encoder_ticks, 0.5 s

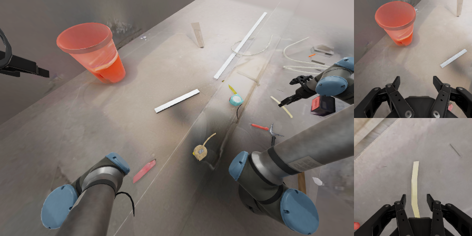R joints 44 -59 96 -126 -91 -65, 527 -742 6, 0 1 -100, 32 -95 -1, 58. L joints -46 -54 -110 -85 73 42, 373 447 397, 47 0 -88, -1 -100 -1, 88. Camera 123 1 620, 43 1 -90, 1 -100 -1
2549,1374,3146,619,1017,1312,58,1529,1432,795,1075,2873,2522,88

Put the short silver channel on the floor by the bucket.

2549,1359,3138,639,1017,1312,58,1529,1432,795,1075,2873,2522,88
